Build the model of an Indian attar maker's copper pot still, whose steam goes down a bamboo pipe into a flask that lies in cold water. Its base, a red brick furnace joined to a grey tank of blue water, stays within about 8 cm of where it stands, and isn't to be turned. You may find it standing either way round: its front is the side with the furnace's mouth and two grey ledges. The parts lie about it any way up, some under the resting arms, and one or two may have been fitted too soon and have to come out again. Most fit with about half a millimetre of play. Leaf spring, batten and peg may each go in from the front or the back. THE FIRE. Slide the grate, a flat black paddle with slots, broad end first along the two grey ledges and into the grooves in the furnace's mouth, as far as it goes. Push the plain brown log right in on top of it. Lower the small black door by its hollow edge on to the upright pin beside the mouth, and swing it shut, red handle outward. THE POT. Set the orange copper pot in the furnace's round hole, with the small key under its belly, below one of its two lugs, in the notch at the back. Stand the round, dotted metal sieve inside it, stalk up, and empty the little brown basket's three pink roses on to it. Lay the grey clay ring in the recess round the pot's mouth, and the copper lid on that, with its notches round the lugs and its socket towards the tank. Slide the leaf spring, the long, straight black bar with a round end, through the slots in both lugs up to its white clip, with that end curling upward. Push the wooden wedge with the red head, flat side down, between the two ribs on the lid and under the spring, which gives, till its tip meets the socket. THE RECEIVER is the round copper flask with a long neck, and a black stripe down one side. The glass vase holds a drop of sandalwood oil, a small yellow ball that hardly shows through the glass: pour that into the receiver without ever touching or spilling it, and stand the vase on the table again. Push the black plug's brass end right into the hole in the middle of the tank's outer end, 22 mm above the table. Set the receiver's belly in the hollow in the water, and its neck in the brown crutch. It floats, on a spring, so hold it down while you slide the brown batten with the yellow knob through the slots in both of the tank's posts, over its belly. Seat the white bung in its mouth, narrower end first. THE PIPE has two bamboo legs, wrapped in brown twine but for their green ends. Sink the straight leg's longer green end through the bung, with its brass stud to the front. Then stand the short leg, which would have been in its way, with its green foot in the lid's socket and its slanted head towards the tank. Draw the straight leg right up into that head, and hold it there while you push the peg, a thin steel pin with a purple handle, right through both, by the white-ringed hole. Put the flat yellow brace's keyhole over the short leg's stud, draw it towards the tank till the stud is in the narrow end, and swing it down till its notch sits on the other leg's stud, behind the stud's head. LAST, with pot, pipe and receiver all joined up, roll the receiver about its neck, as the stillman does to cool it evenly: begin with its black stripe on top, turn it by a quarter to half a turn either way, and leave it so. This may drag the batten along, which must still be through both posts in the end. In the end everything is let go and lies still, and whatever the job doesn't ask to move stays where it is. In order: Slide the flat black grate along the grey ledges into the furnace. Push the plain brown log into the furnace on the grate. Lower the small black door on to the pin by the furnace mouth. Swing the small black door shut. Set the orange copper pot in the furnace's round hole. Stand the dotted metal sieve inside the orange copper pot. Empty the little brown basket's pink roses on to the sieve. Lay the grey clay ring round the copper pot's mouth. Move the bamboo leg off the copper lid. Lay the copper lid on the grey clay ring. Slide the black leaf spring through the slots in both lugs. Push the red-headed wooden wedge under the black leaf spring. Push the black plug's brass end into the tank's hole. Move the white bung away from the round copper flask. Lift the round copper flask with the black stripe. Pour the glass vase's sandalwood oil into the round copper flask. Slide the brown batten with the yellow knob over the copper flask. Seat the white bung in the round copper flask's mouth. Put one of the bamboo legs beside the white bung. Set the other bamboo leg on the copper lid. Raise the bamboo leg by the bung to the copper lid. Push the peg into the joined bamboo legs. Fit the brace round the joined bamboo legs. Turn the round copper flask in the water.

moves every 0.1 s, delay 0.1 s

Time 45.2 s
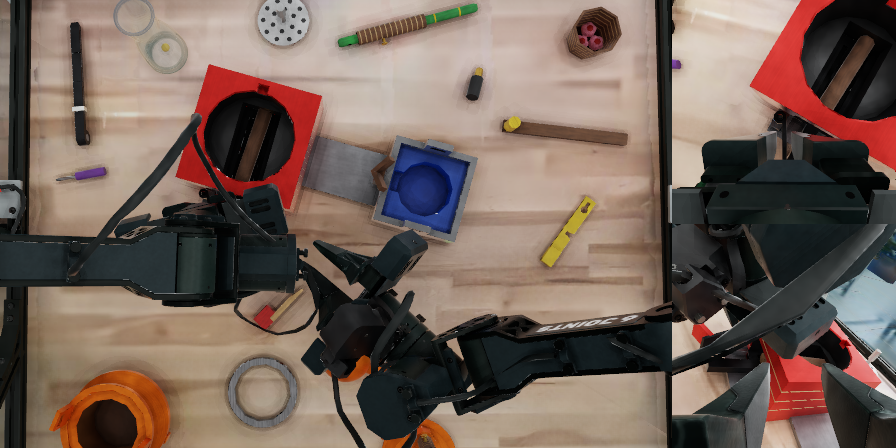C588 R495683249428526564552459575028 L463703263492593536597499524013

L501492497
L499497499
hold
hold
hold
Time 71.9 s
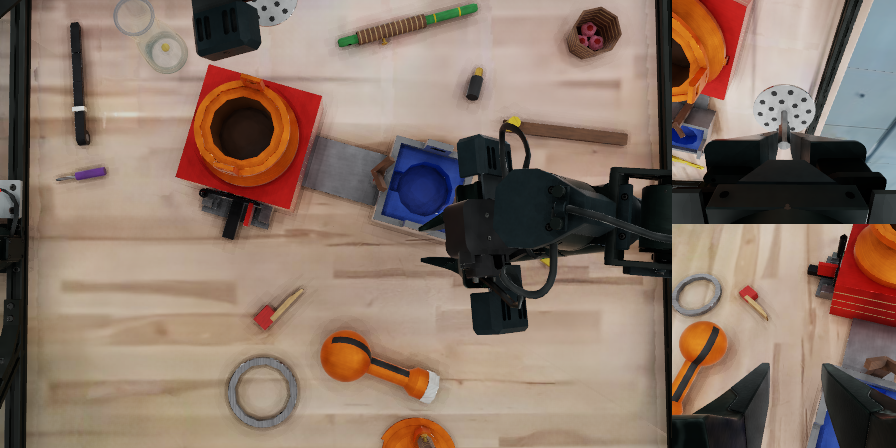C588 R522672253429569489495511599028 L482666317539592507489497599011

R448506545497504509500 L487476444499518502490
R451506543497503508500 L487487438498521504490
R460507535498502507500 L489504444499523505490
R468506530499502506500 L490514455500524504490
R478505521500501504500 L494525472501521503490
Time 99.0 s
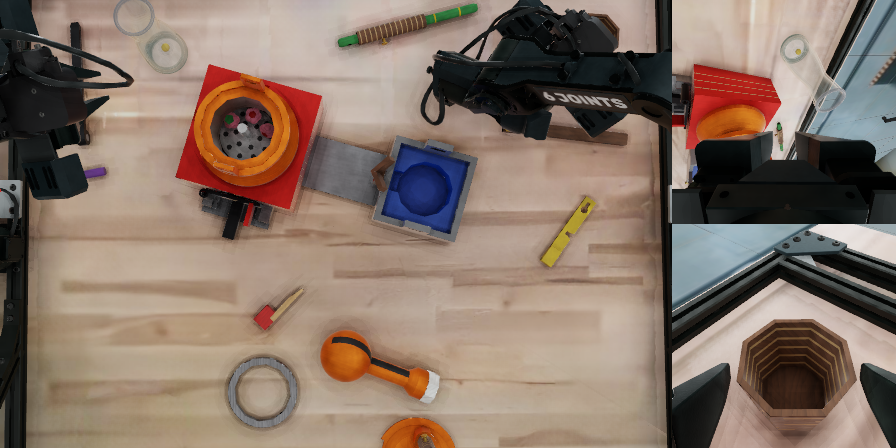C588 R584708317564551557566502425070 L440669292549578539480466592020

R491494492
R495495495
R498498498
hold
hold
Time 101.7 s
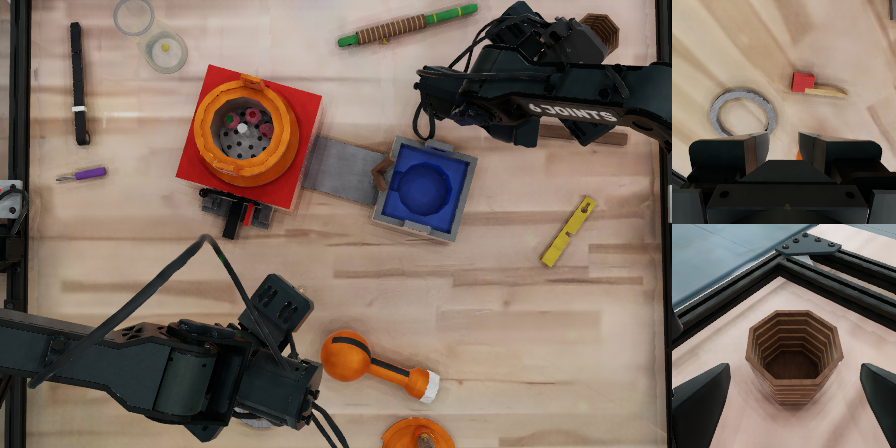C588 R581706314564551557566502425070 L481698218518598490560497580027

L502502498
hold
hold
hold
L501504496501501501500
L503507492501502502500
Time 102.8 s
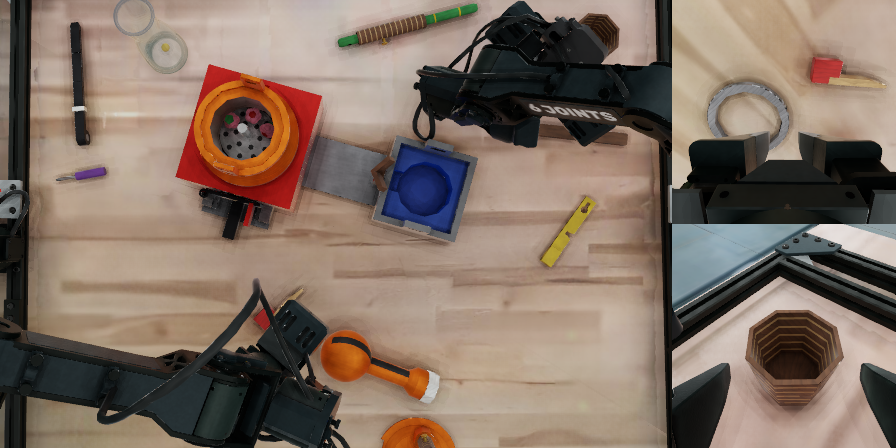C588 R581706314564551557566502425070 L484709211514599490563499578027

L503518498
L502511498
L501507499
L500502500500500500473
L500501500500500500473
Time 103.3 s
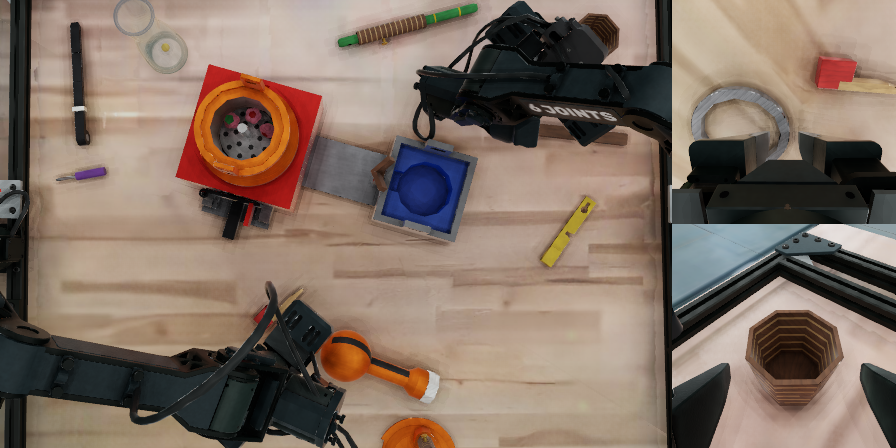C588 R581706314564551557566502425070 L485716210514599490563499578021

L500501500500500500484
L500501501500500500492
L499500501500500500492
L500500500500500500492
hold
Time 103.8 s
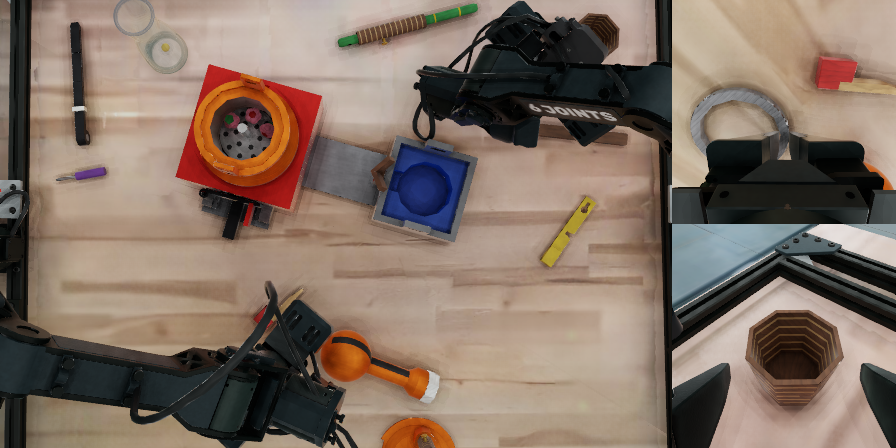C588 R581706314564551557566502425070 L485716210514598490562499578009

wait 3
R498495498499500500500 L499494500
R497489496497499501500 L500487500
R498485497490503505500 L500473508500498500492
R503485498483508508500 L502461515500495500492
R499488501479507513500 L500454532500488500492
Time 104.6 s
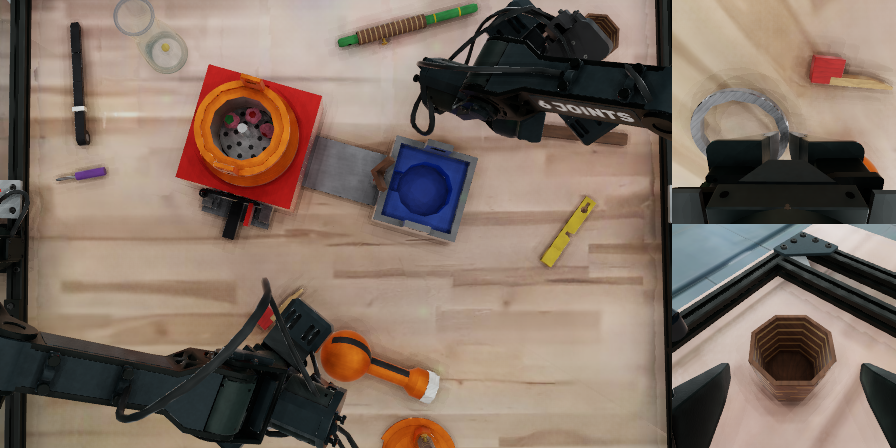C588 R580701313564558551563498423070 L485709212514599490561499579009

R493492502478504516500 L499453544500483499492
R474492500484492515500 L496456554500479499492
R458490497490482514500 L494459556500479500492
R444487488498472509500 L492463558500477500492
R438487482504468505500 L491465559500476500492
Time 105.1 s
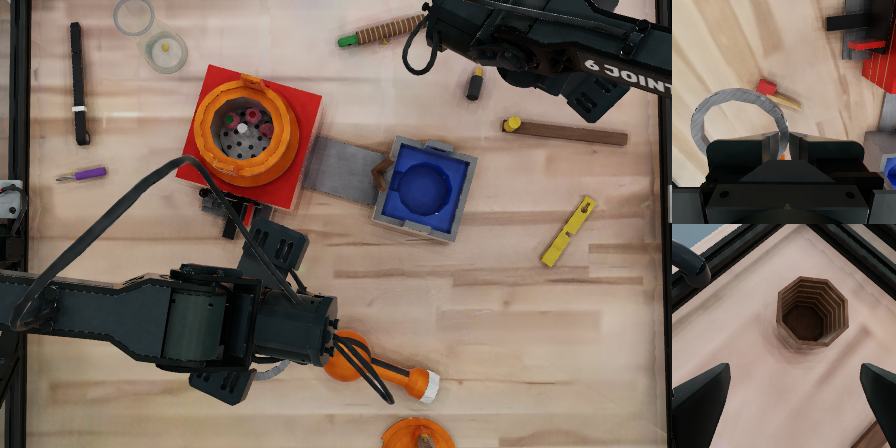C588 R569696312544582536573491432070 L483687235516599495534499594009

R437487475509467502500 L490468561499475500492
R439486472510468502500 L490470562499475500492
R440485468512470502500 L489473564500473499492
R441485465513472502500 L487476563500473499492
R442485463514474502500 L486482561500474500492
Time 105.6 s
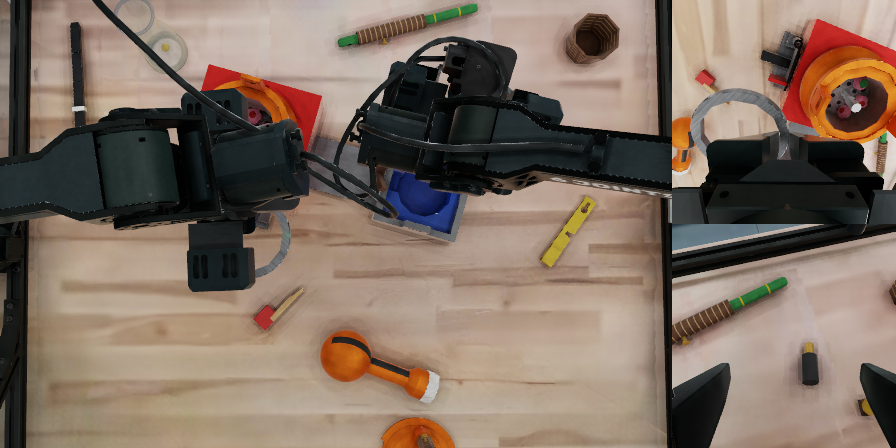C588 R536689296509574566599502484070 L477671269517598503485500599009

R443485460515476503500 L487486559500475500492
R442484460516479504500 L489496548500480500492
R442484461516481504500 L490502539500484500492
R444485465516484505500 L493509524500490500492
R445486468517487505500 L496514514500494500492
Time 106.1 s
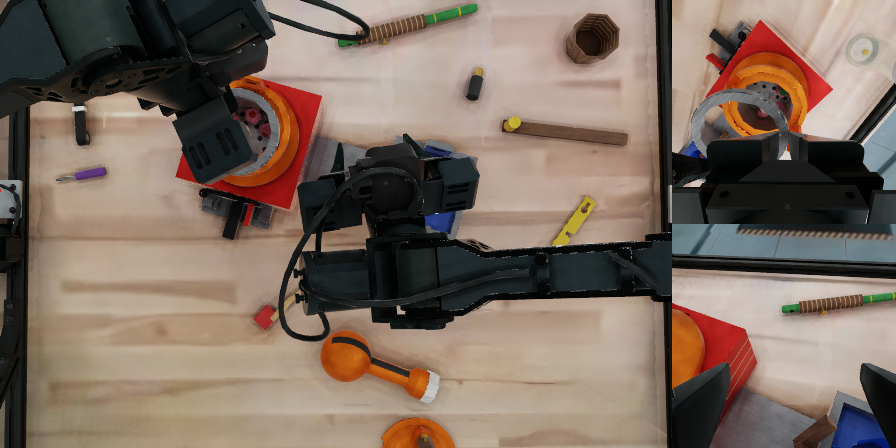C588 R510683278480556580598507519071 L471669290515599508456500590009

R454490475515492505500 L498511506500497500492
R462492481513495504500 L499507502
R472496489509497503500 L499502500
R478497493507499503500
R487498496504500502500
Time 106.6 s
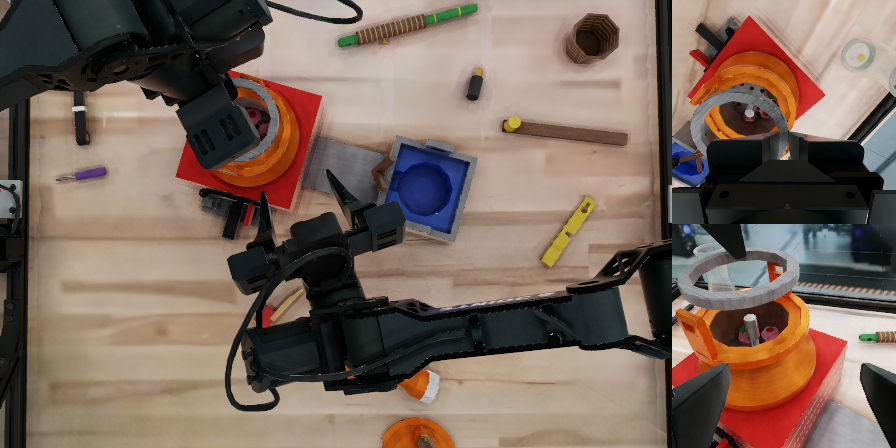C588 R490680267466536587594508533071 L470674293515599509452500588008

R493499498503500501500
R497500500
hold
hold
hold
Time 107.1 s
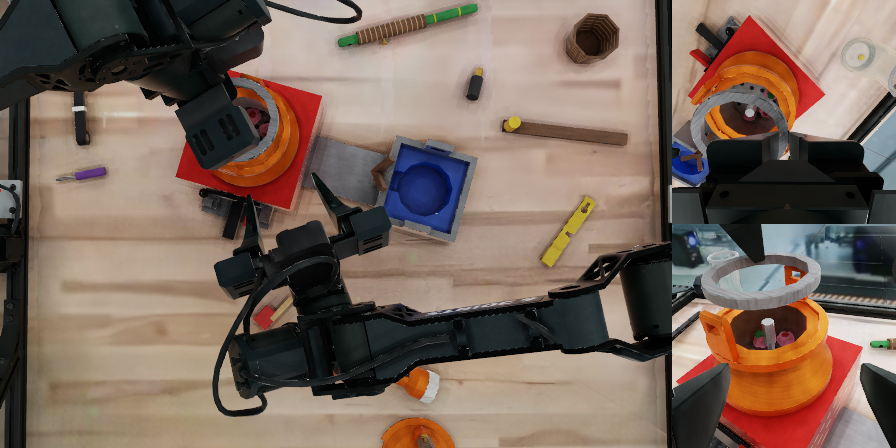C588 R488680267466533588594508534071 L470673293515599509452499588008

hold
L500500500
L500499499
L500502499
L500504499
L500507500
L500507500
L500507499
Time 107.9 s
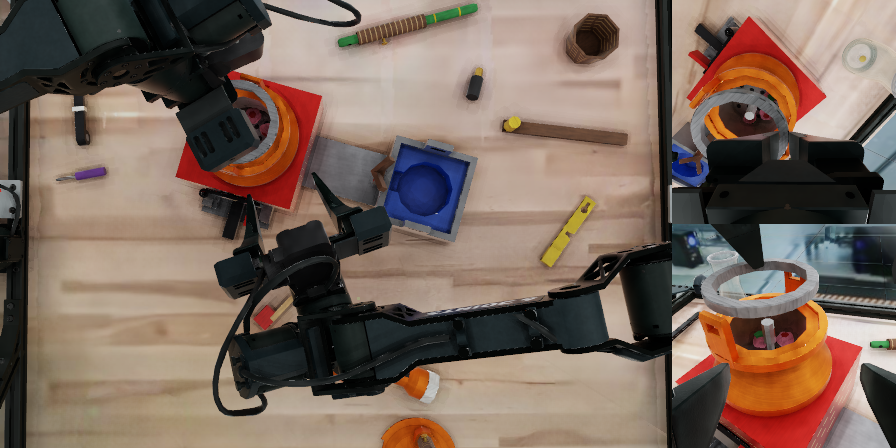C588 R488680267466533588594508534071 L470675292515599509452499588008

L500508500
L500509500
L500511500
L501512500
L500514500
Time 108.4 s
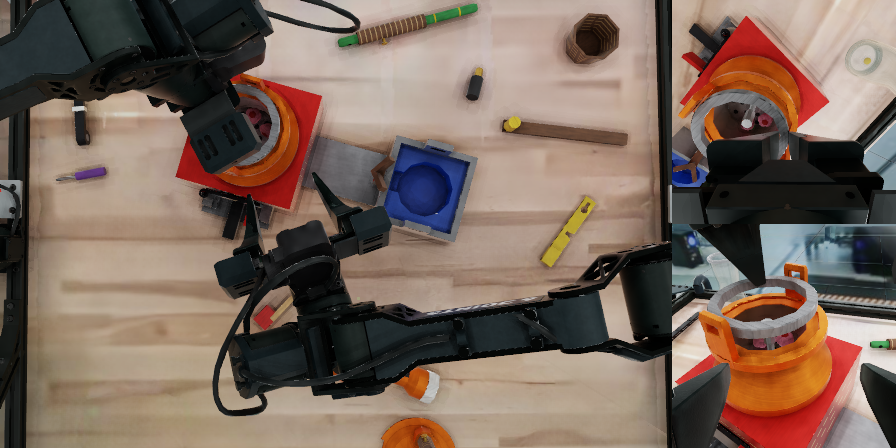C588 R488680267466533588594508534071 L470680292515599509452499588008

L500511500
L500508500
L500503499
hold
hold
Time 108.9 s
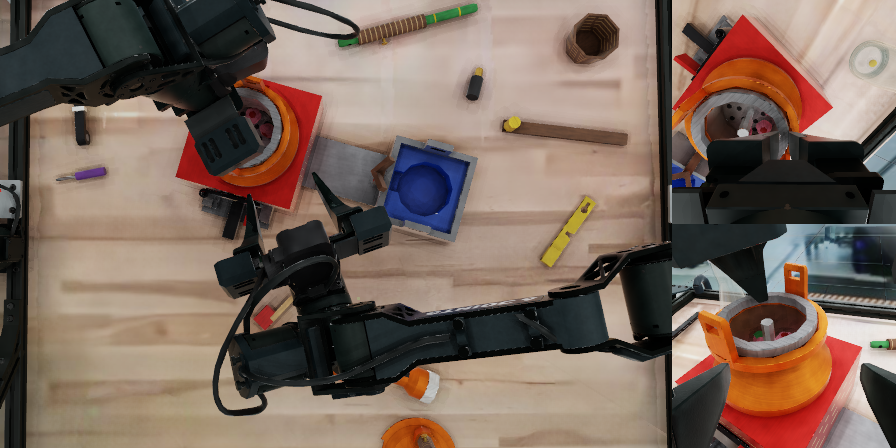C588 R488680267466533588594508534071 L470683292515598509452499588008

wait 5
L501499501501500500514
L501500500501500500509
L500500500500500500507
hold
hold
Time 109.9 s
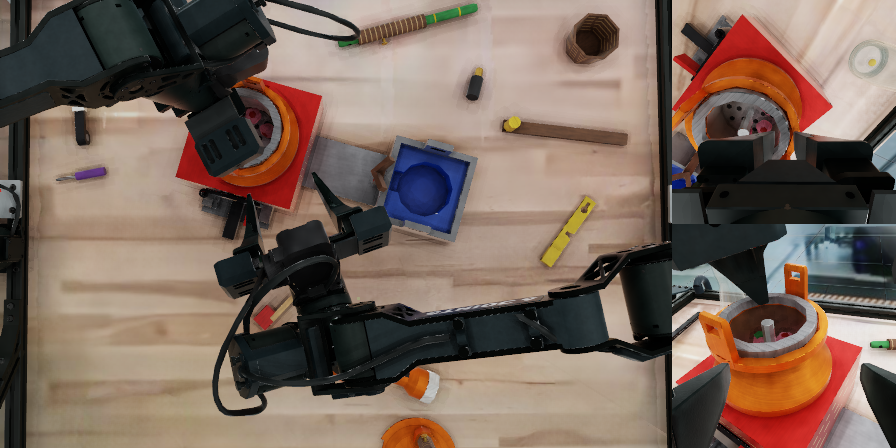C588 R488680267466532588594508534071 L470683292515598509452499588017

hold
L499494500
L498488499
L497484498
L497482498
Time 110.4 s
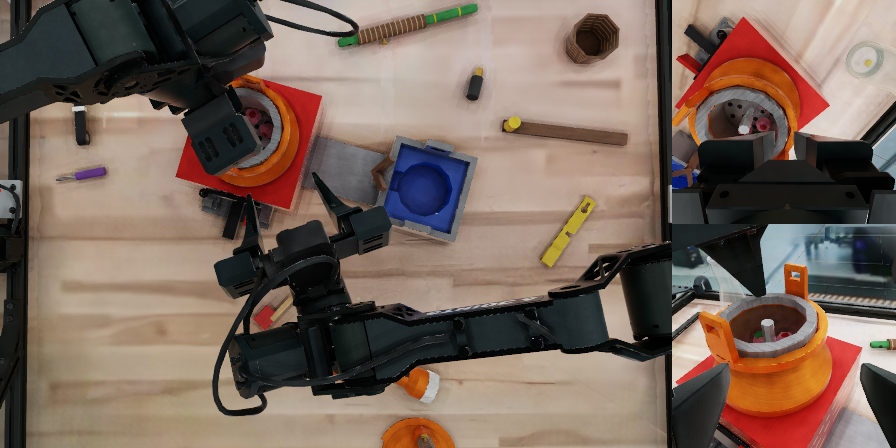C588 R488680267466532588594508534071 L469680292515599509452499588017

L498486498
L499492499
L500496500
hold
hold
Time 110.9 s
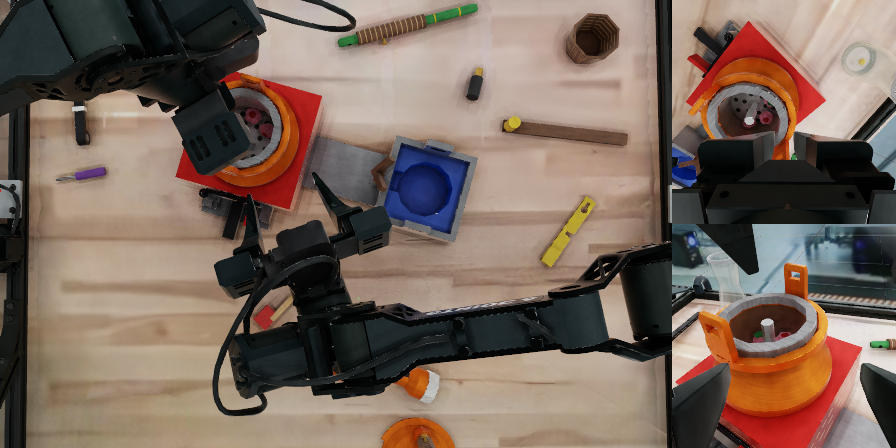C588 R488680267466532588594508534071 L469675292515598509452499588017

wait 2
R502495496500499498500
R505491492501497497500
R514488479504493490495
R521487469506489484495
R527490453507486482488
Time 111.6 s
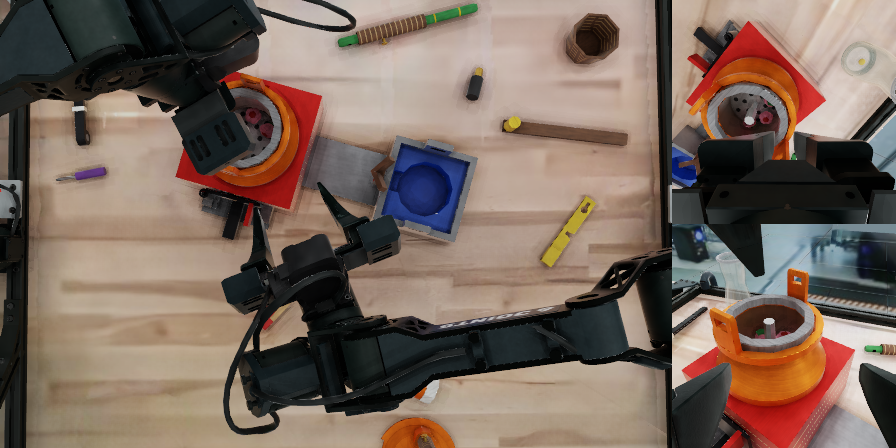C588 R491676261463533587592499540068 L469675292515598509452499588017

R529493443507484483491
R529498436506483489489
R528500434505484494494
R530502435504484498491
R532502436503485500494
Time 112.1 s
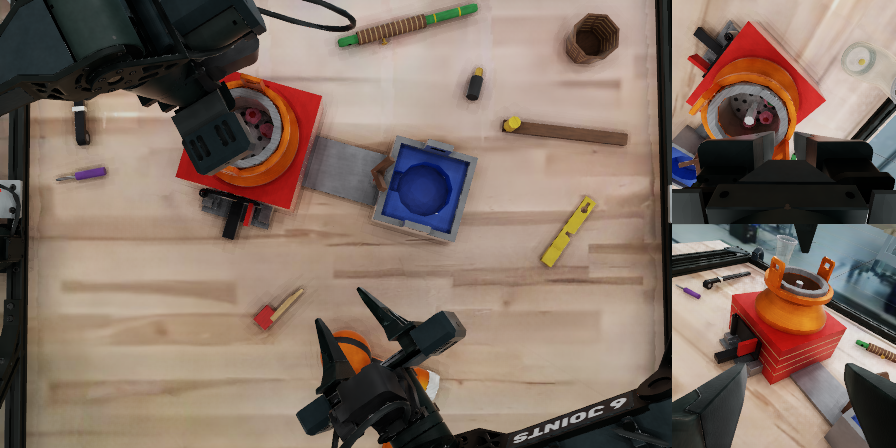C588 R506674232446533578575476562052 L469675292515598509452499588017

R534505437502484502492
R536506439501484503495
R539510442500484504493
R541511443499484506495
R542519447497485507500
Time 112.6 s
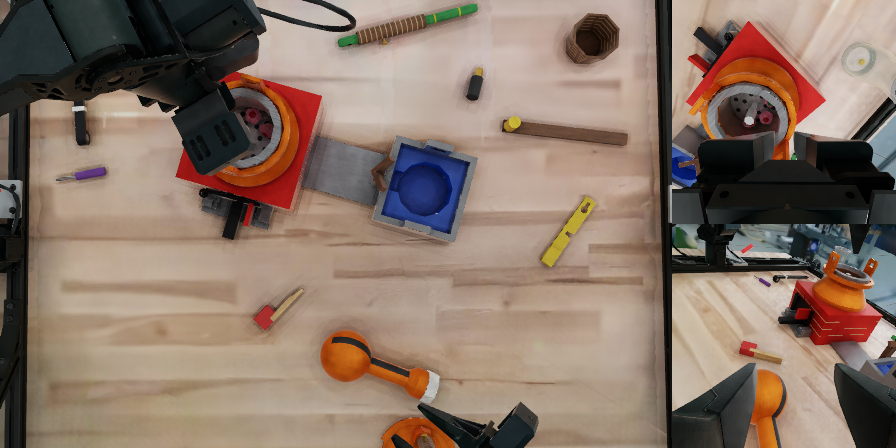C588 R524677201425528561556477580040 L469675292515598509452499588017

R542525450495485508500
R534533465494489508500
R526538474493492508500
R511539489493497507500
R503538497494499506500
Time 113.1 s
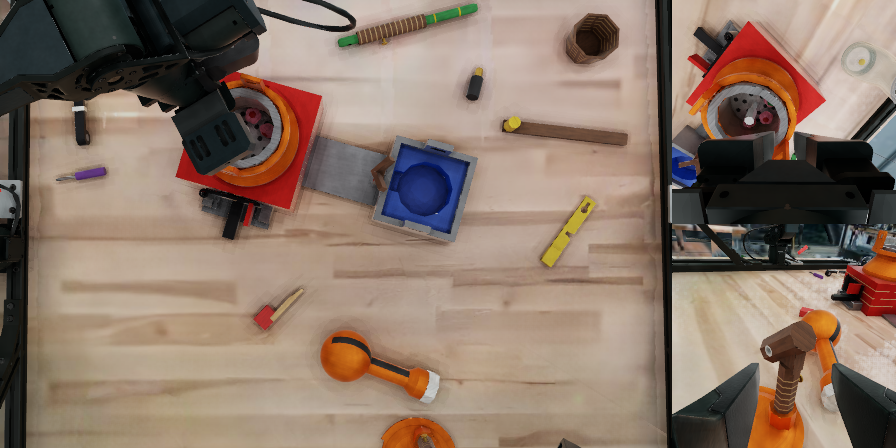C588 R542692182412522542541492591039 L469675292515598509452499588017

R493527505496503504500
R490519507498504502500
R491509506499503501500
R494505504500502500500
R498502502
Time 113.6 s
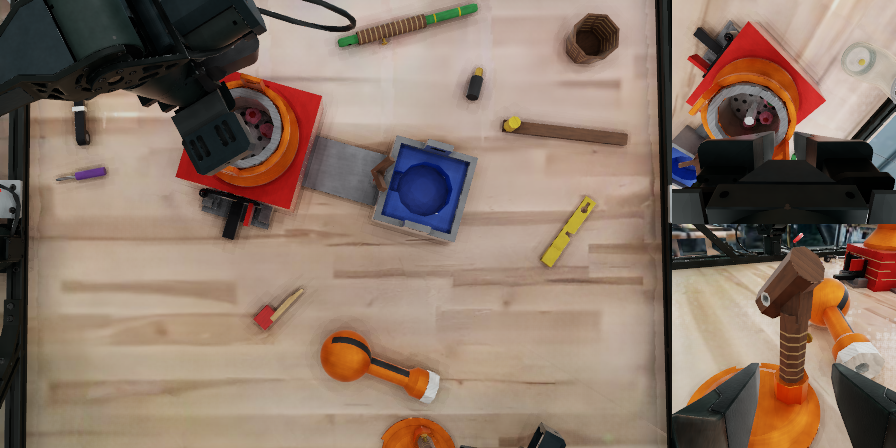C588 R539703184412519544545499589039 L469675292515598509452499588017

hold
hold
hold
hold
R494500503499501501500
R489501506499503502500
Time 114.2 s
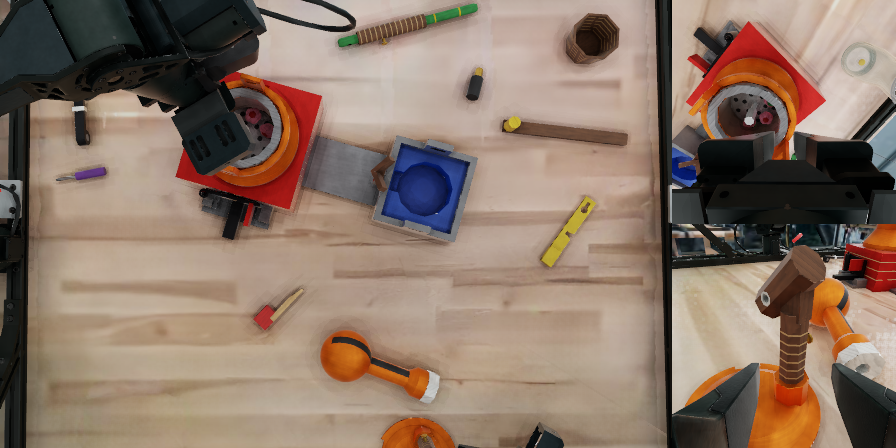C588 R538703185413519545546499589039 L469675292515598509452499588017

R486502508
R487501507
R490502506
R492500504
R495500503
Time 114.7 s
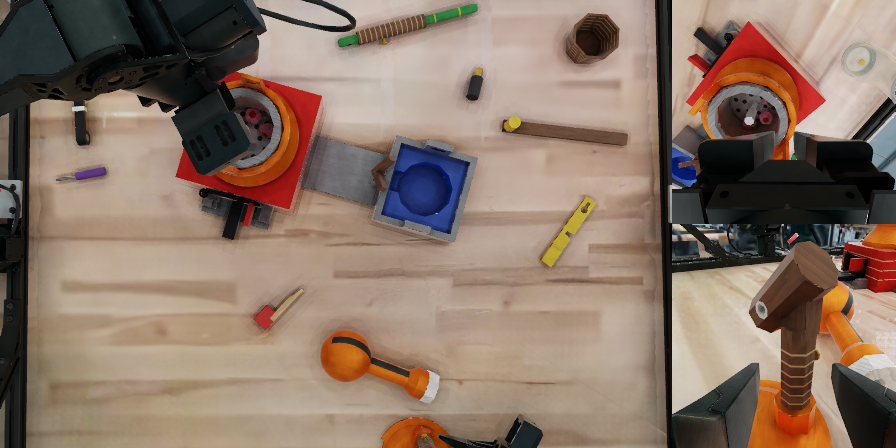C588 R532704188414519547548500588039 L469675292515598509452499588017

R497500502
R499500501500500500462
R500500501500501500462
R500500500500501500475
R500500500500500500484
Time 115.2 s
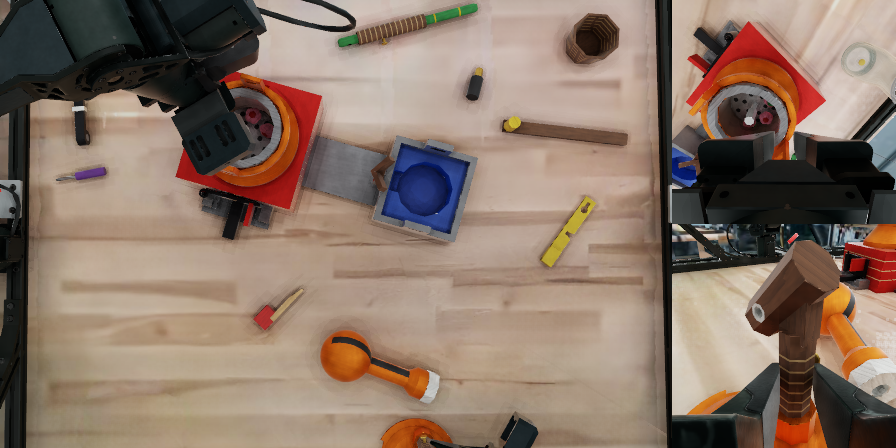C588 R531704188414519547548500588017 L469675292515598509452499588017

R500500500500500500484
R500499500500500500484
hold
hold
hold
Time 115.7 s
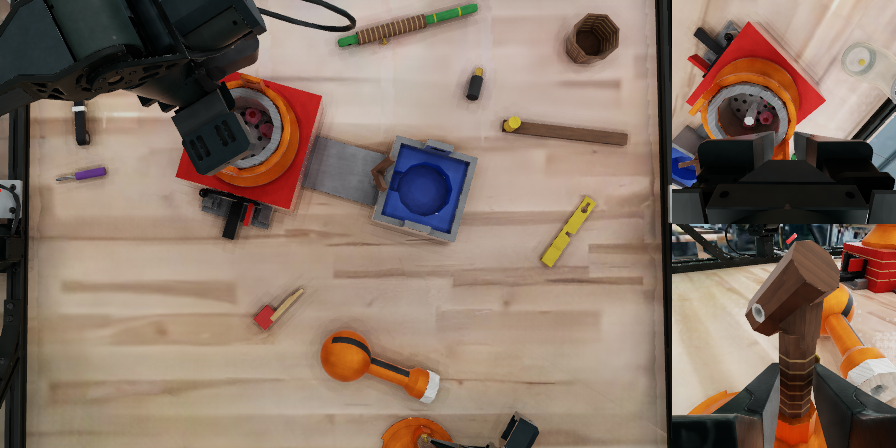C588 R531704188414519547548501588017 L469675292515598509452499588017

hold
L502497497501504500500
L505493494502508499500
L514495485504519499500
L520498478505528500500
L527503469508538499500
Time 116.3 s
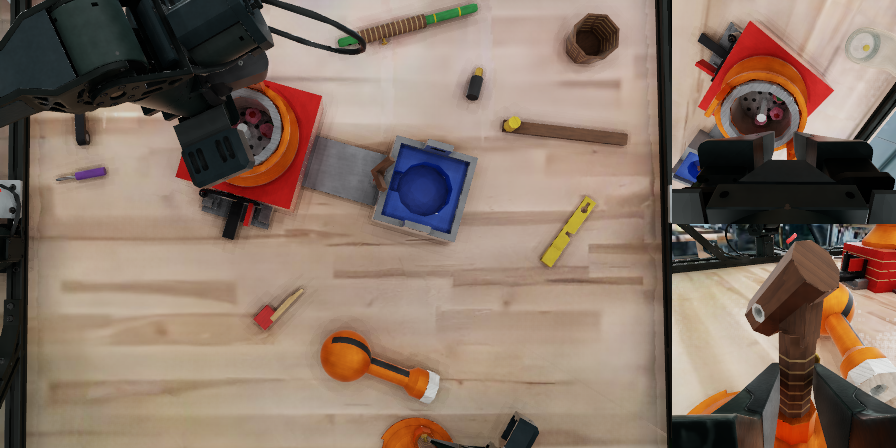C588 R531704188414519547548500588017 L474674286518598509474495596017

L531505464510545498500
L531509460512547499506
L530510458512547498506
L527511457513547497507
L525511456514547496500
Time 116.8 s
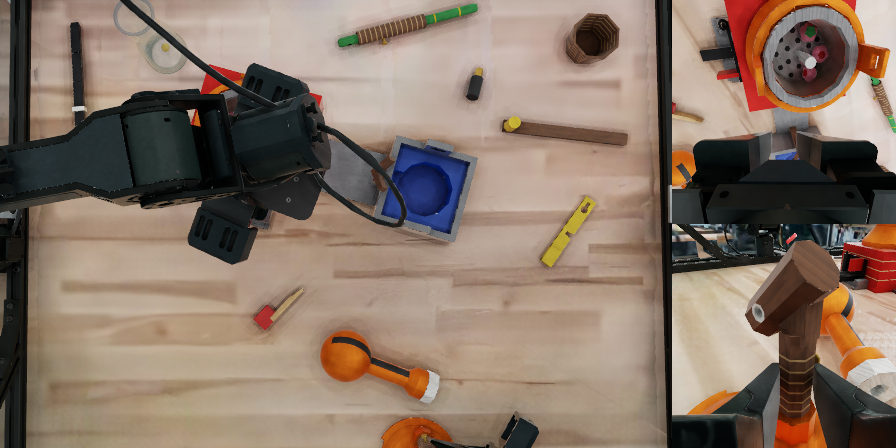C588 R531704188414519547548500588017 L487677269527596509543480588023

L522511456516546495505
L521512456517545495500
L519511456518545494505
L518511455519545493500
L517511455519544492505
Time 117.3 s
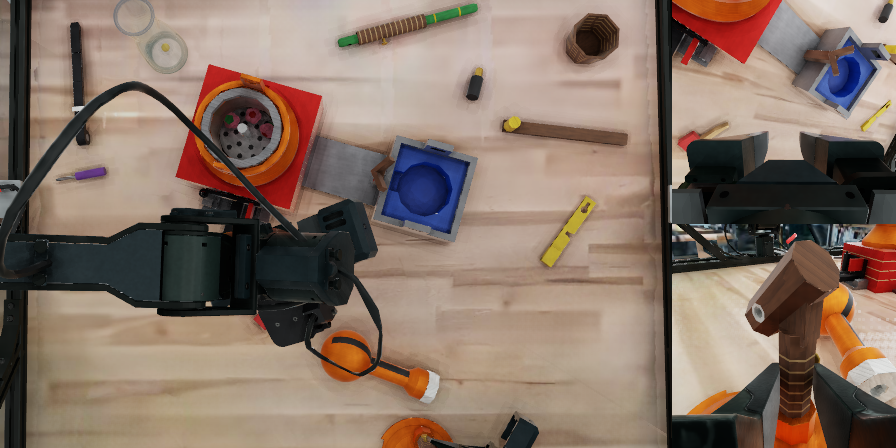C588 R531704188414519547548500588017 L499683247541591507588458523030

L516511454520544492500
L515511455522542490505
L514511454523542489500
L515512453523542489500
L516512452523541488500
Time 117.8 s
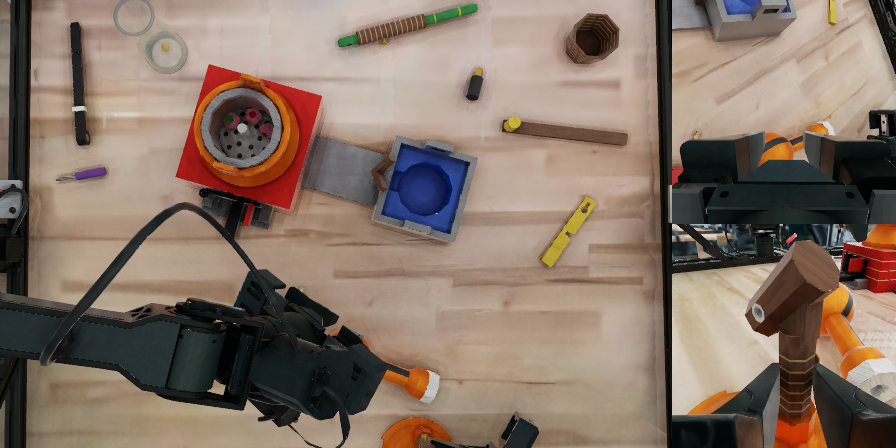C588 R531704188414519547548500588017 L508689222559581499562454436036

L517513452525540486500
L518514451526540485500
L520517452525537485500
L521519453525535485500
L519520462520526487500
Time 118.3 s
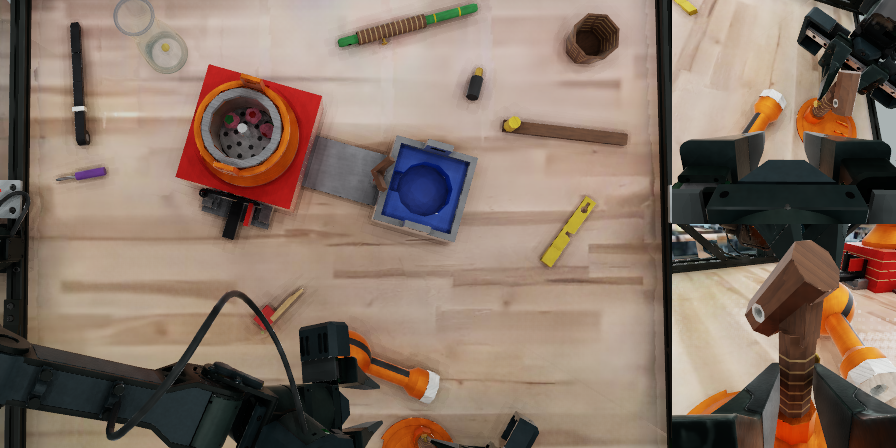C588 R531704188414519547548500588017 L517697200570570487502480402036

L518520470515519490500
L515517481508511494500
L513513488505507496500
L509508494503503498500
L505506497
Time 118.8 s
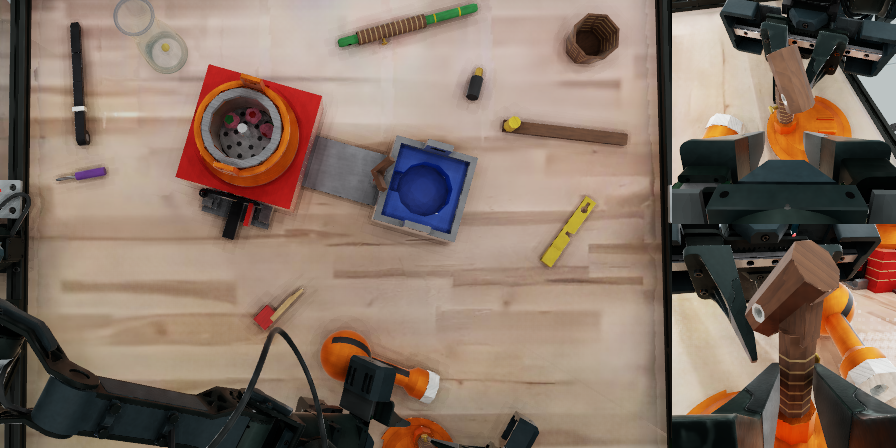C588 R531704188414519547548500588017 L525706189574564481475500403036

L502503498
hold
hold
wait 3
L505503500
L510507499500501499500
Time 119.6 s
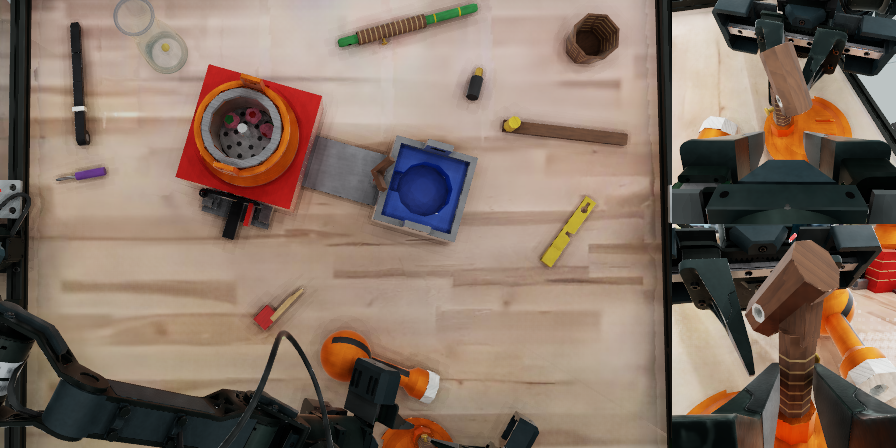C588 R531704188414519547548500588017 L526707189574564481475500403036

L513511497
L514512496
L510508497
L507505498
L503502499500500500463
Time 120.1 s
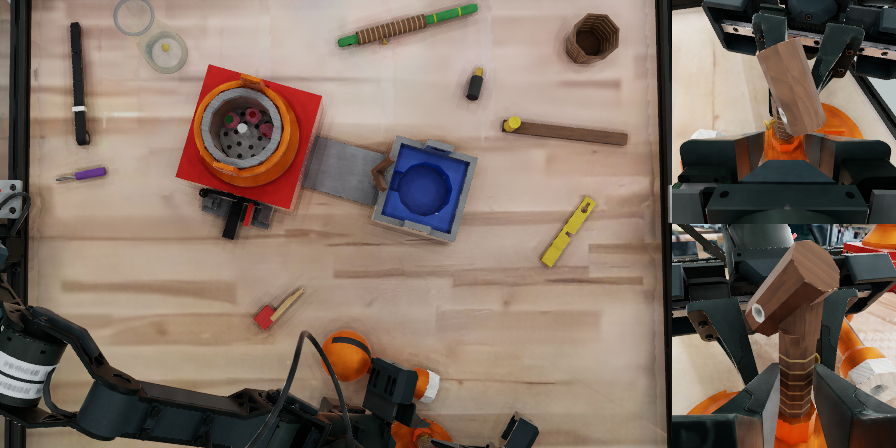C588 R531704188414519547548500588017 L531712188575563481475501403036

L501501499500500500463
L499500500500500500476
L499501501500500500476
L500501501500500500476
hold
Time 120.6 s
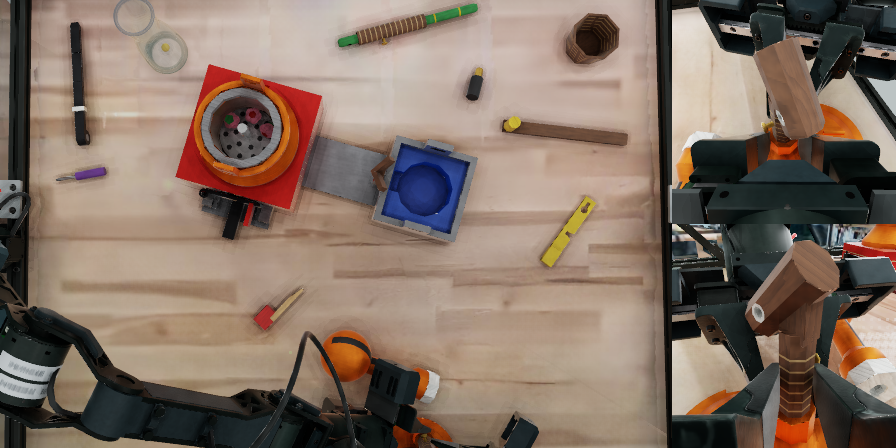C588 R531704188414519547548500588017 L532712188575563481474501403025

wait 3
R500494500
R500490501
R500485500
R500483500
R500488501
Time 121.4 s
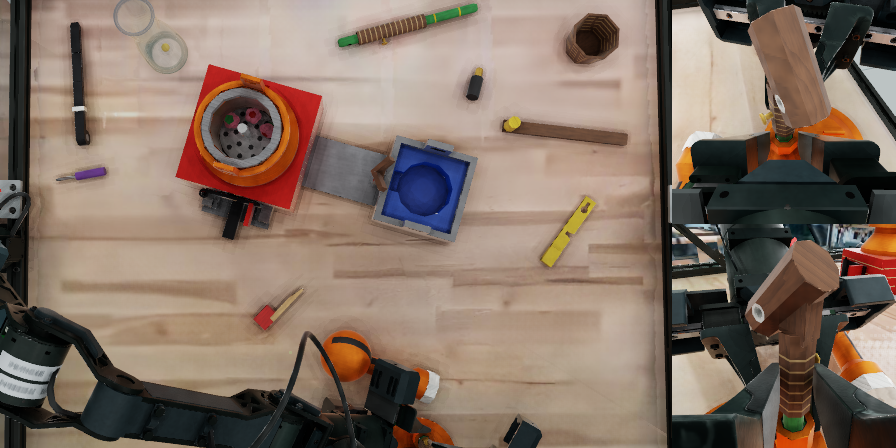C588 R531700188414519547548500588017 L532712188575563480474501403025

R500493501
R500498500
hold
hold
hold
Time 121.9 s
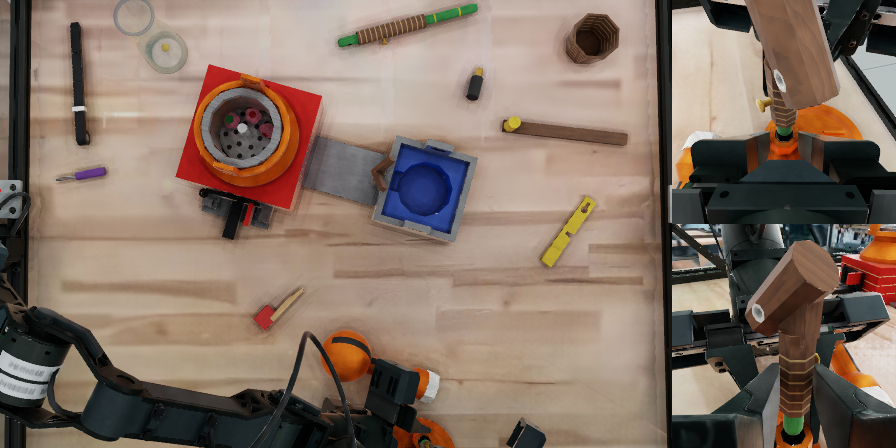C588 R531697188414519547548501588017 L532712188575563480474501403025

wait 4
L500500500500500500514
L499501500500500501511
L500500500500500500509
hold
hold
hold
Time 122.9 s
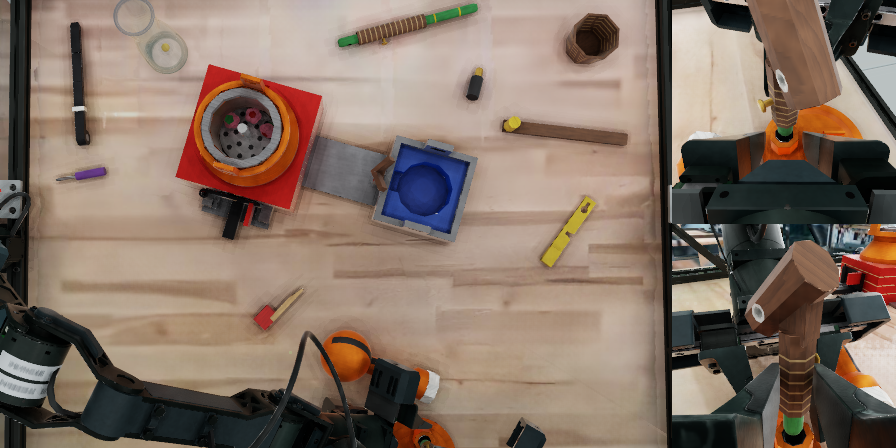C588 R531697188414519547548501588017 L532712188575563481474501403034

L495497501
L491493502
L487490504
L486488504
L490491503
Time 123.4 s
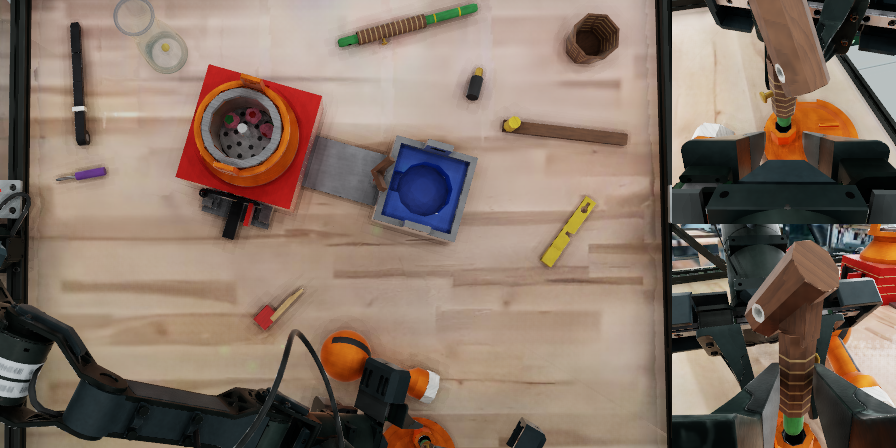C588 R531697188414519547548501588017 L528709189575564480474501403034

L494496502
L497499501
hold
hold
hold
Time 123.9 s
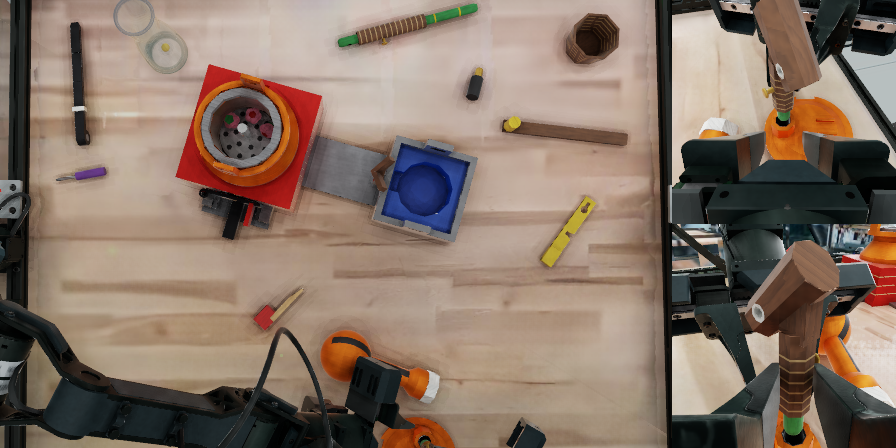C588 R531697188414519547548501588017 L525707189575563480474501403034

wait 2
R503496498500499500490 L497495502
R507491496499498501490 L494490502499499501500
R514490497491497500490 L486481508495496504500
R518490499483497500490 L478476513491492506500
R518496503473500499490 L467474522483484510500
R518502505466503499490 L459475528477478513500
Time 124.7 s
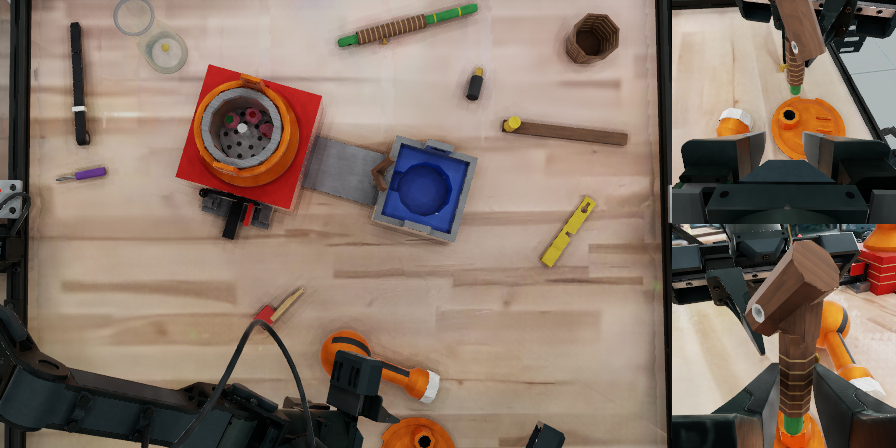C588 R537693188412526541545514588017 L519699193573566481483491402034

R519507507460506498490 L455476531473473515500
R520510507457507497490 L454478532471471516500
R521510505456508495490 L453478529471470515500
R522510503457509494490 L453477527471469515500
R525510501457510493490 L452477526472469514500
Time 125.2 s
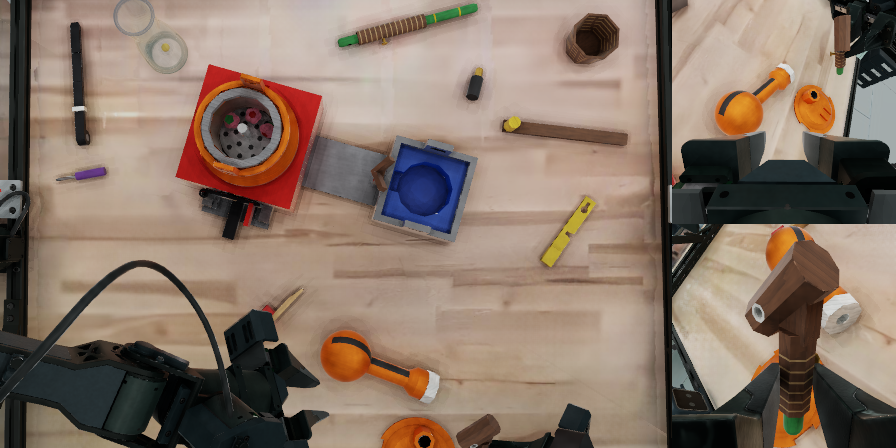C588 R547696191419554523557563553017 L496686208566573483536450421034

R527510500457511491490 L451478525472469513500
R526511499461511490490 L449479524472469512500
R525511498465510490490 L448480523473469512500
R520515498473508491490 L450483521476472510500
R516517497478507492490 L453485519479475509500
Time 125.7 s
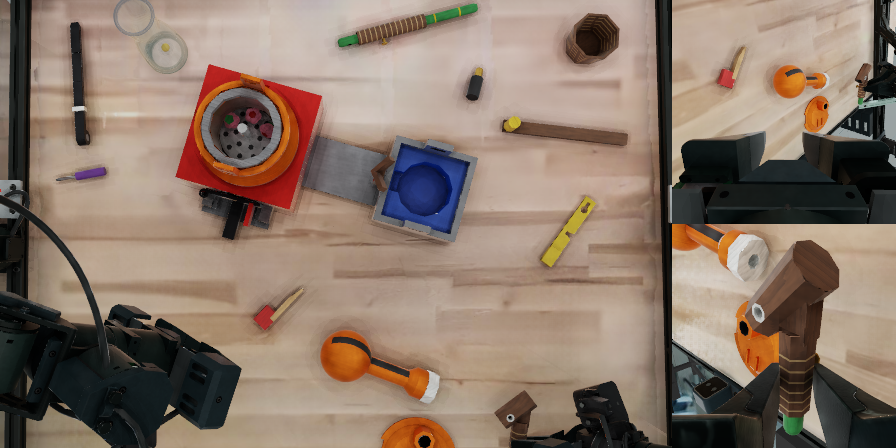C588 R559701191431572494572569494017 L471674219561577482575437482034

R510517498486504495490 L461489515484481507500
R506516499492502497490 L468491512487486505500
R503512500497501499490 L477494508491491503500
R502508501 L483496505494493502500
R500503500 L490497503497496501500
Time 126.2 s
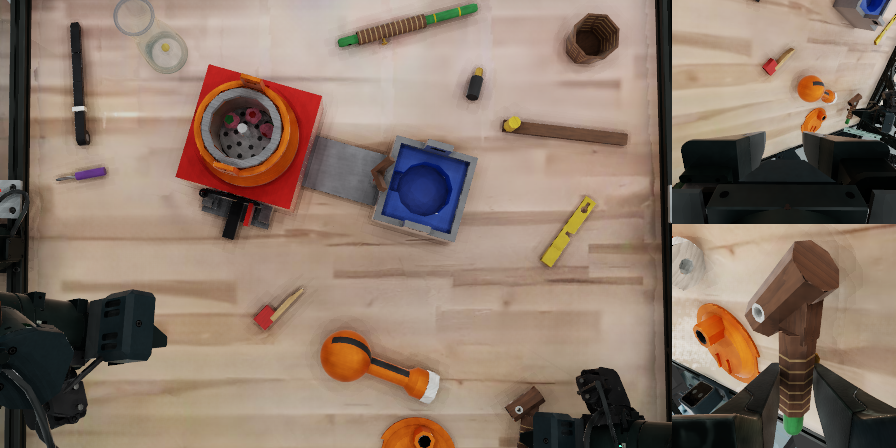C588 R563708190435575485576561478017 L455669225560578480580443518034

L494498502498498500500
L497500501
hold
hold
hold
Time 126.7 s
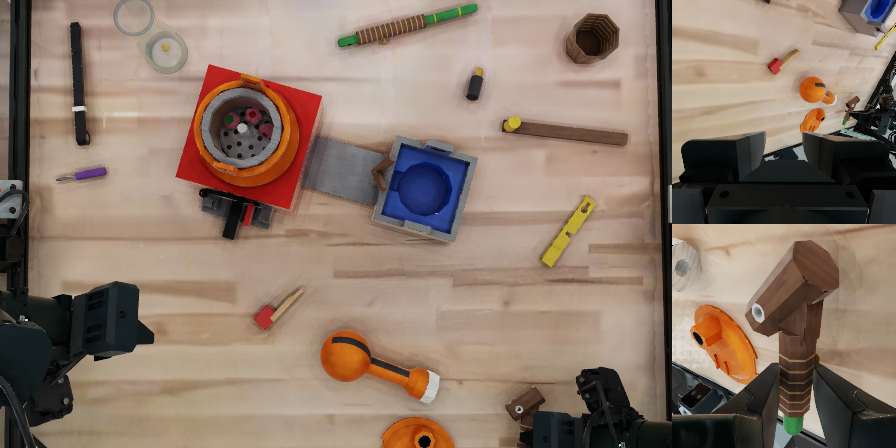C588 R563708190435575485576561478017 L452668226560577480580444522034

hold
R500504499
R500509500
R500511500
R500512500
R500509500
R500506500
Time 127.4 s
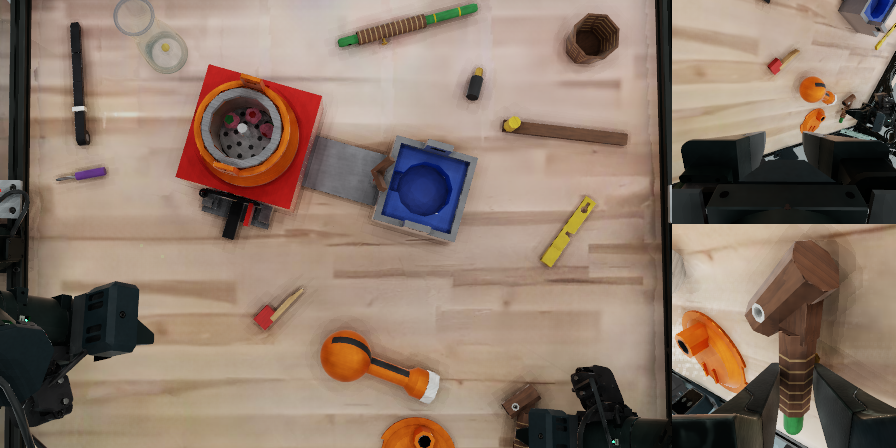C588 R563713190435575485576561478017 L452668226560577480580444522034

R501503500
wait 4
R501501501
R500501501
hold
R500500500500500500515
R500500500500500500515
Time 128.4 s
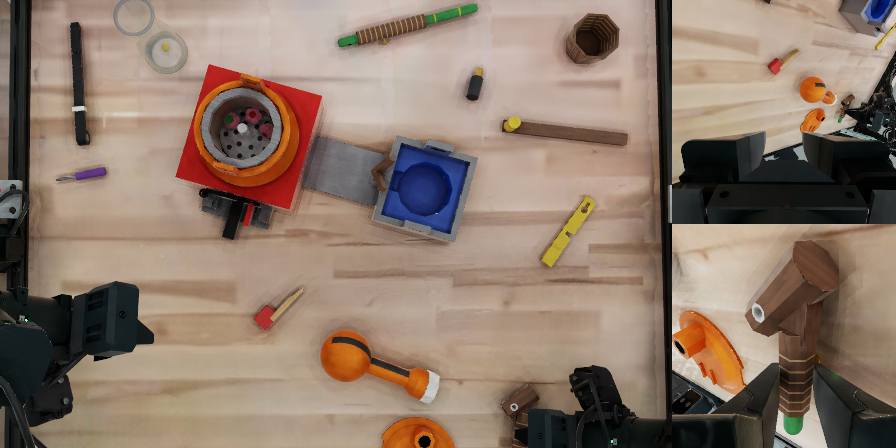C588 R563713189435574485576562478018 L452668226560577480580444522034

R500501500500500499513
hold
hold
hold
hold
